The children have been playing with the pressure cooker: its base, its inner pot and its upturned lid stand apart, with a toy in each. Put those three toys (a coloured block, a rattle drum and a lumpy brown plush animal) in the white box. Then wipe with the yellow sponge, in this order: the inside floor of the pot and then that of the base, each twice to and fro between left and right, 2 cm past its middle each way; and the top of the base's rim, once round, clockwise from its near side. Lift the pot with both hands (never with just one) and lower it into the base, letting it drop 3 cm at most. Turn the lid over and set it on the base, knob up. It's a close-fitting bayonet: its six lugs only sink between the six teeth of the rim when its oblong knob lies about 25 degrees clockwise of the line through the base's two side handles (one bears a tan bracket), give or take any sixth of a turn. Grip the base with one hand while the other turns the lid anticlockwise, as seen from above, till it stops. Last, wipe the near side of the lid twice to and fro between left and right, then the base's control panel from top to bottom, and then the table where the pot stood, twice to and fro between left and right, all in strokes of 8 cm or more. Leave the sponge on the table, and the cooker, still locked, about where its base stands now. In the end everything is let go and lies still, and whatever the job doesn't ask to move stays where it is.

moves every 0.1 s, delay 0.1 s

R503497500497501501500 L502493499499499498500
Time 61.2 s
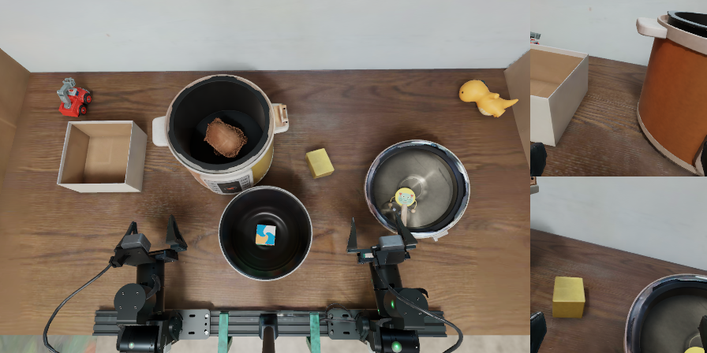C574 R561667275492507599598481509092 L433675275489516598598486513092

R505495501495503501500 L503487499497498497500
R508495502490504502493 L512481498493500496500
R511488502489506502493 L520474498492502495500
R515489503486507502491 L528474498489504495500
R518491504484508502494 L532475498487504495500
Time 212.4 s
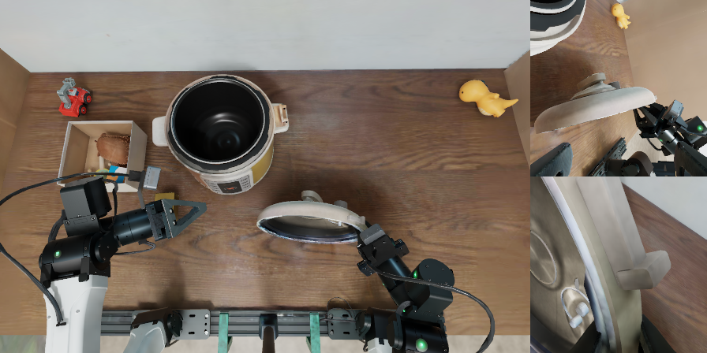C574 R551667272464542583579467552019 L469643277590530533537409482061

R471431495530480485490
R473430495530481486490
R475430494531482486490
R477429494532483486490
R477427494533483486490
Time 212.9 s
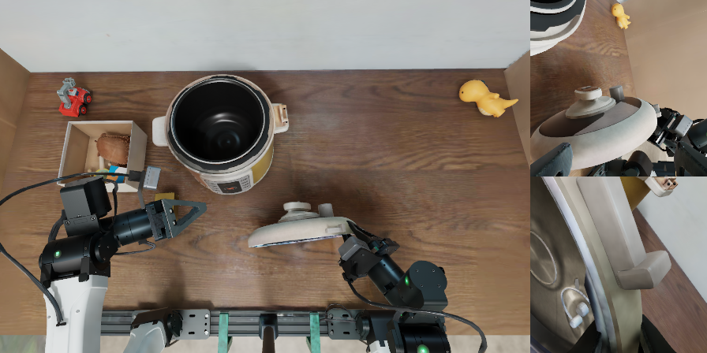C574 R540661270452539579554443562019 L469643277590530533537409482061

R478426494533483487490
R478425494534484487490
R485429495530488493490
R485429495531489493490
R484428494532488493490
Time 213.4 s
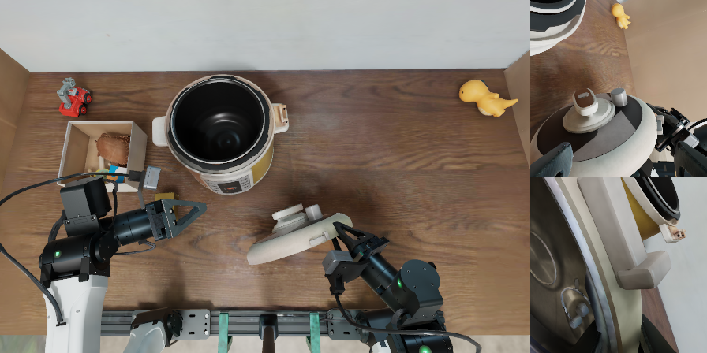C574 R533657268444538574529425560019 L469643277590530533537409482061

R480426492534485491490 L506506500496498500500
R485428493530489495490 L506506500496498500500
R485426492532489496490 L510514496490496500500
R490428494529492500490 L509517495489497501500
R488425493531490499490 L514519496490497501500
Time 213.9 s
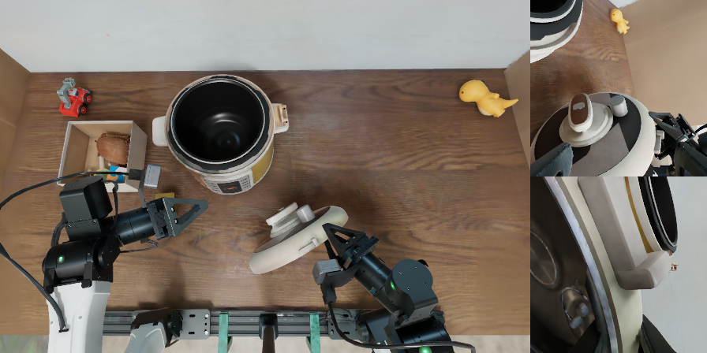C574 R527655267438537569507415552019 L471642277589529535537409482061

R490426493528492501490 L511516498493498501500
R492427493526494504490 L508514496492498500500
R495428494523496507490 L503513497493498500500
R491424492527493504490 L510515497495499501500
R491424492527493504490 L510514497496499501500
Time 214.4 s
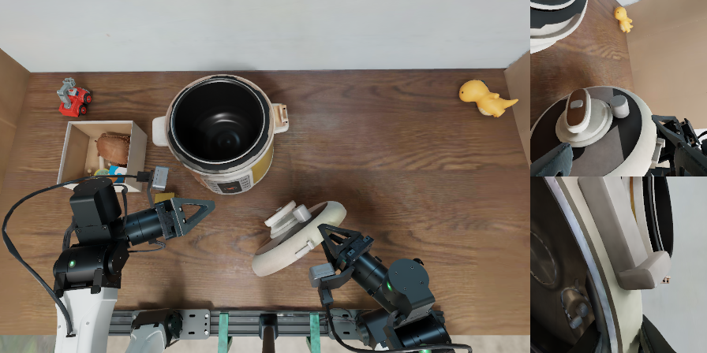C574 R525654266437537568497411546019 L473644277589530535537408485061

R492425492525493506490 L508513496495499501500
R495426493523495509490 L503512497495498501500
R496426494522496510490 L503511498496499501500
R496426493522496510490 L503511498496499501500
R496426493522496510490 L503511498496499501500
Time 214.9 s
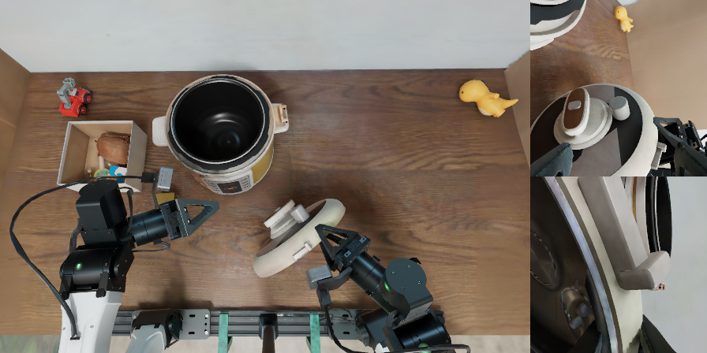C574 R523653266436537567492410542019 L475645277588531535537408486061

R491425491525493507490 L510511498498499501500
R487430489526490503490 L516510499
R488447488520491501490 L513508498
R490464490515493499490 L511508499496498500500
R492472493512495498490 L510507500498499500500
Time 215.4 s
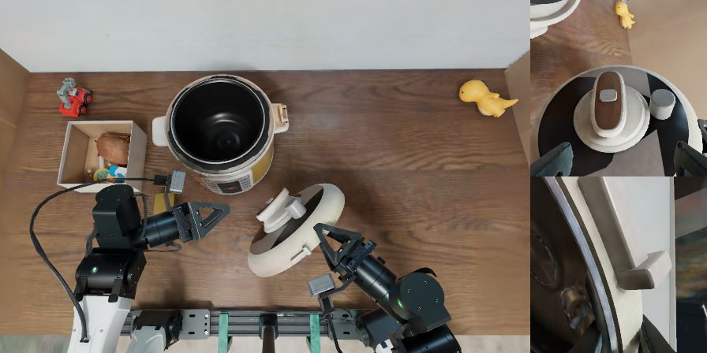C574 R520639264430523568491403524019 L480648276588531535538409485061

R494472495512496498490 L511506499
R497471497512498499490 L508506499
R499473499510499501490 L506504499499499500500
R499475499509499502490 L504503499500500500500
R498478499507499502490 L504502498501501499500
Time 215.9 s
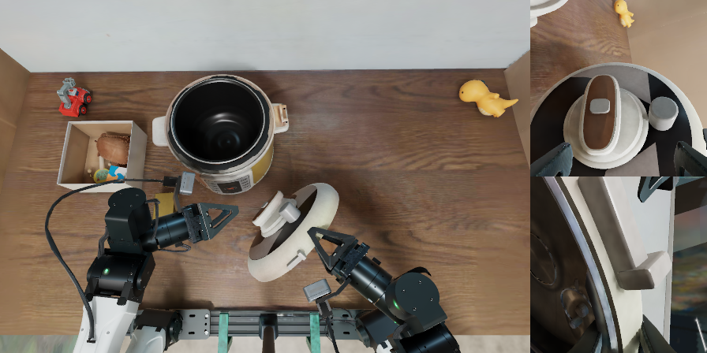C574 R518639263428524565486403520019 L484649276589531535537409485061

R497481499506499502490 L505502498
R497481499506499502490 L504502498501501500500
R499480500507500502490 L502501499
R500480500507500502490
R500480501507500502490
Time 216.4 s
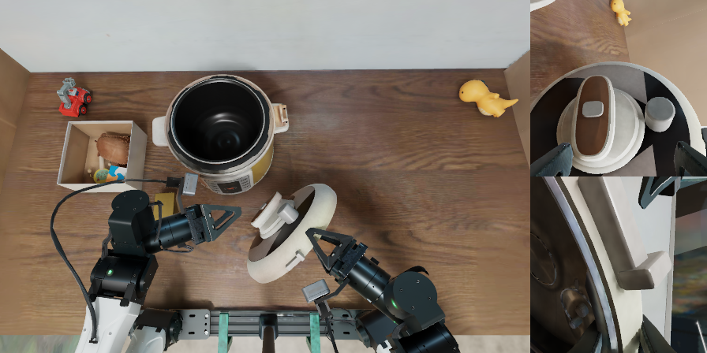C574 R517640262427524564485403520019 L485649275589529534537409483061

R500480501507500502490
R500480501507501502490
R501481500506501502490
R501484499504501502490
R501487499504501502490
R501490500503501501490
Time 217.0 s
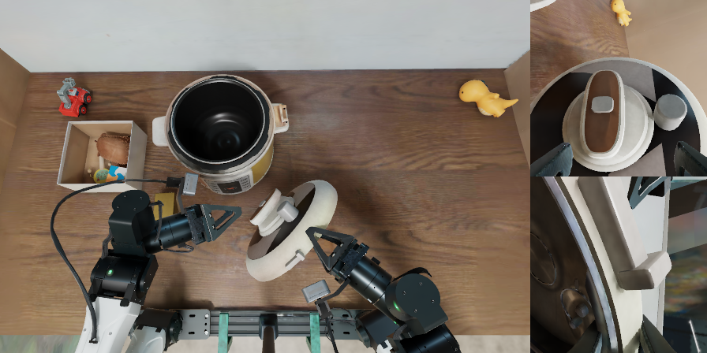C574 R517637263427521564486402516019 L485650276589530534537409483061

R501494500
R502497500
hold
hold
hold
